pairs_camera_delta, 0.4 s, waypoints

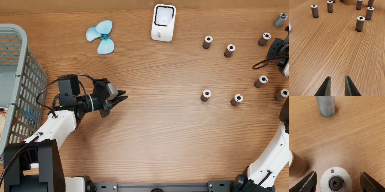R 534 -195 955, 31 -42 85, 92 35 -16, 47. L -71 -2 827, 88 -22 43, 38 86 -34, 13. Camera 902, -4 -33 -94

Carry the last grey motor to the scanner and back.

R: position x=-1 y=+4 z=+3 rotation rx=-0.6 ry=-0.1 rz=+0.0 grip=+1 | L: rotation rx=-0.1 ry=-0.2 rz=+0.0 grip=-1
